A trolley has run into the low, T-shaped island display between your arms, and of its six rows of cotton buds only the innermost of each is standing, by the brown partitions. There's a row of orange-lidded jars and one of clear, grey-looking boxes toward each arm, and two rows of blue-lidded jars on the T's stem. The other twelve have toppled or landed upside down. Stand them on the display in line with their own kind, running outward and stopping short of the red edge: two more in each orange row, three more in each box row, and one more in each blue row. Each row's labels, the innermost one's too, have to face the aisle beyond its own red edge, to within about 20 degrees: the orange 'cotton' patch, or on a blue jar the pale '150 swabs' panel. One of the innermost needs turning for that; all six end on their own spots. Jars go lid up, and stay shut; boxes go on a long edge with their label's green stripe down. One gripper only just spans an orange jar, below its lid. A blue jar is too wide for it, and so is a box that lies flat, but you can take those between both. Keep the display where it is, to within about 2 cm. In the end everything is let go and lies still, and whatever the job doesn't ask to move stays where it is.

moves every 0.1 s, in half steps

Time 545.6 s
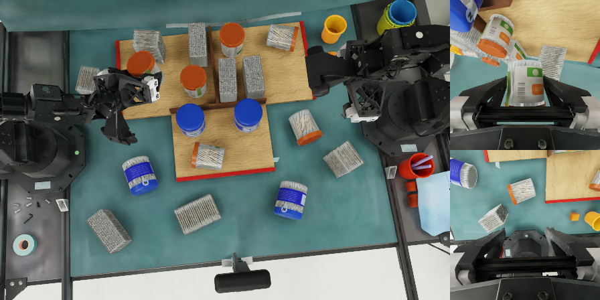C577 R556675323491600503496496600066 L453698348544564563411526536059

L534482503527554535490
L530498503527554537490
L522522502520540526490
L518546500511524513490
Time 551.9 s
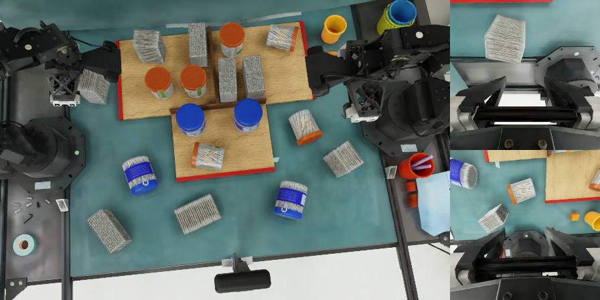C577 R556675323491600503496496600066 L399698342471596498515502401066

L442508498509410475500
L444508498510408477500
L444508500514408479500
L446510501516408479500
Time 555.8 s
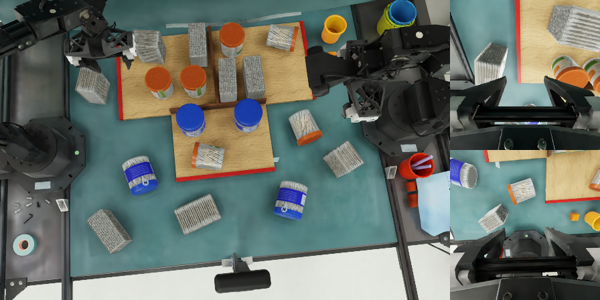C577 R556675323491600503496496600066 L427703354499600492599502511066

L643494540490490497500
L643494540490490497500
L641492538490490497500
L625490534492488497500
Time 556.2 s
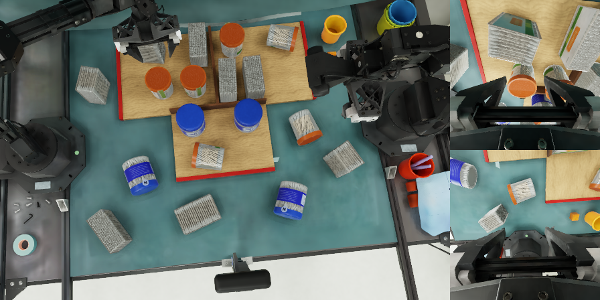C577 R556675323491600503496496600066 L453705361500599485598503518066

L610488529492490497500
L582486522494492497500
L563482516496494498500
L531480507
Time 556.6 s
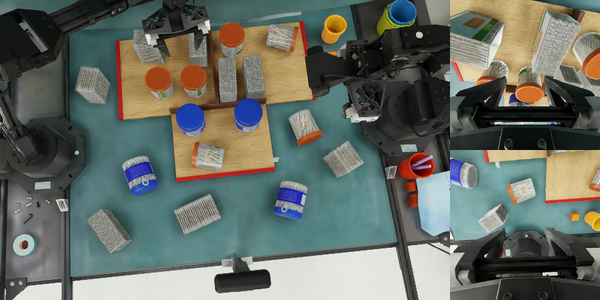C577 R556675323491600503496496600066 L467706365500598481597504523066

L512478501
L502478498
L500478498
L500478496
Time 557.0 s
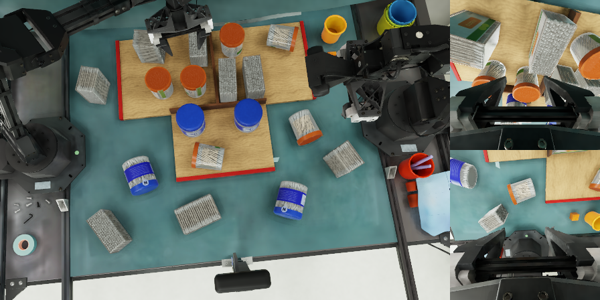C577 R556675323491600503496496600066 L468706366500598480597504523066

L498478498
L500480500
L500482498
L500484498
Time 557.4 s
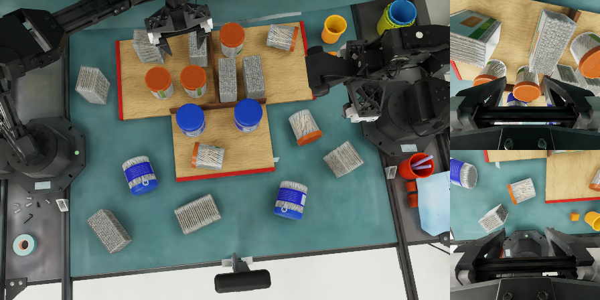C577 R556675323491600503496496600066 L468705366501598481597504523066

L500488498
L500492498
hold
hold
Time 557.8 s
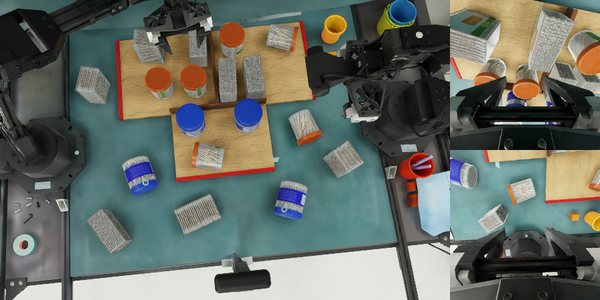C577 R556675323491600503496496600066 L468703365502598481597503523066

hold
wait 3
L496478502501494492500
L492452503503490486500
L481420506506482477500
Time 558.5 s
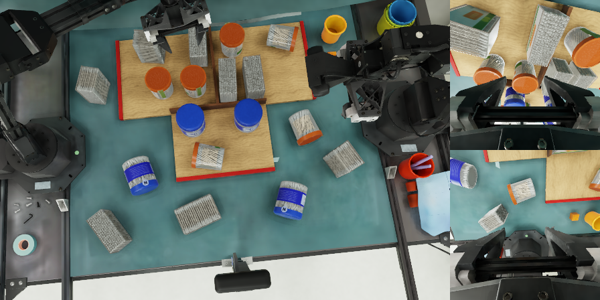C577 R556675323491600503496496600066 L468698365508598483596497526066

L469400513509476471500
L456392518509468467500
L450396517508466465500
L442408518504460464500
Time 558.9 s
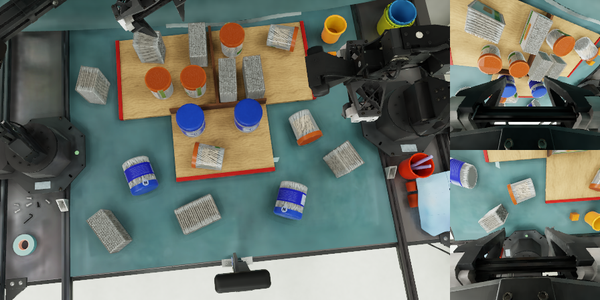C577 R556675323491600503496496600066 L461678366530595492587476543066

L436418520502456464500
L423442523496448463500
L417462526492444463500
L413504530481436468500
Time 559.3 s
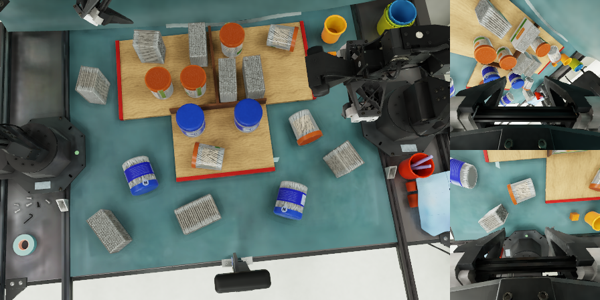C577 R556675323491600503496496600066 L448666369552585504561459568066

L411538529471432471500
L421588528458434478500
L431622525449438483500
L452644519445450491500
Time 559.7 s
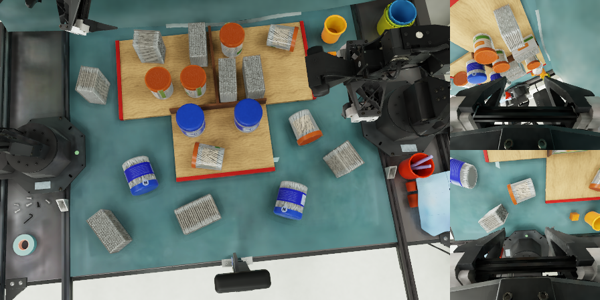C577 R556675323491600503496496600066 L436678372560579508525471593066

L468658515442460496500
L491646509450474501500
L503630506457482504500
L518600502472490503500
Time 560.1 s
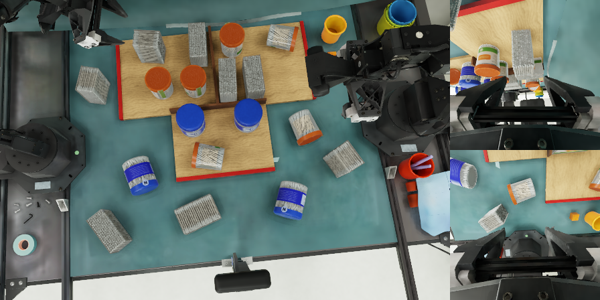C577 R556675323491600503496496600066 L434698374560580498510495599066

L524578498484496502500
L519552494490498501500
L511538493490500501500
L503526494492500501500
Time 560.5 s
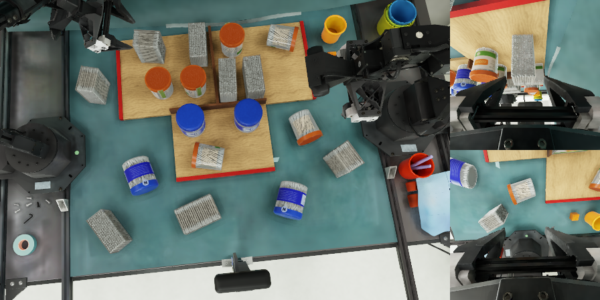C577 R556675323491600503496496600066 L437703374560580497508498600066

L500524496492500501500
L500524496492500501500
L500524496494500501500
L500518496
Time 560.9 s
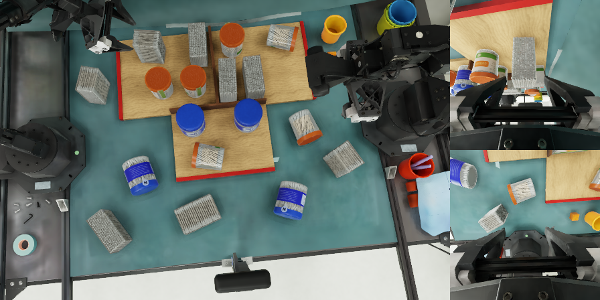C577 R556675323491600503496496600066 L437704373560580495508500600066

L500512498
L498504500
L500504498
hold
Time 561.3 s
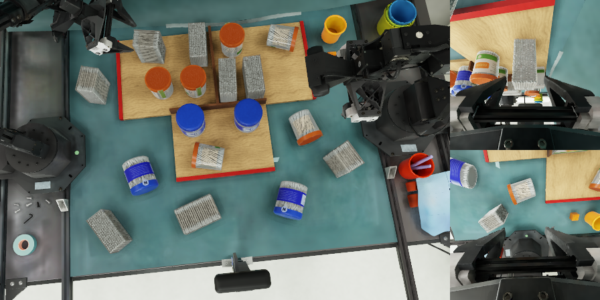C577 R556675323491600503496496600066 L437705373560580495508501600066

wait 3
L518522500
L536544498
L547556497
L546556499
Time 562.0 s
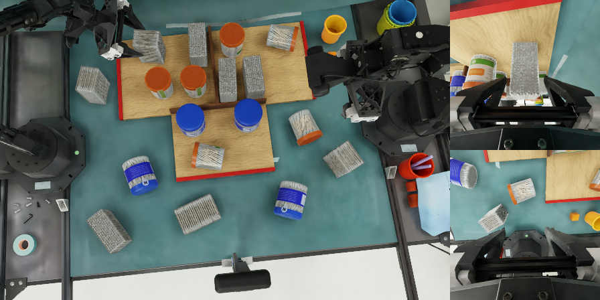C577 R556675323491600503496496600066 L443713373560580494508501600066

L536544498
L526532501
L514518501
L504508500
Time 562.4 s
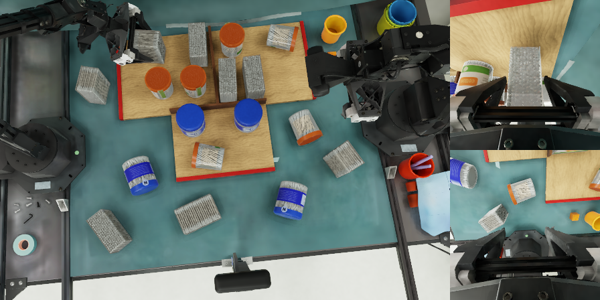C577 R556675323491600503496496600066 L447718372560580494508501600066

L500502500500500500460
L500500500500500500460
L500500500500500500472
L500500500500500500480
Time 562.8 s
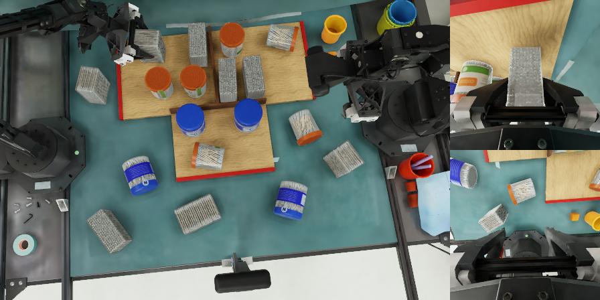C577 R556675323491600503496496600066 L447719372560580494508501600045

L500498500500500500480
L500500498500500500480
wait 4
L502468504502500498490
L505436509506502497490
L503398506525510490490
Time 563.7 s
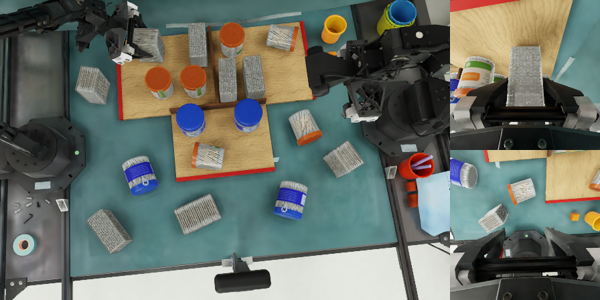C577 R556675323491600503496496600066 L447714372560580495509500600045

L503374506544518486490
L499364506558528484490
L500368504564534484490
L499376506566536486490
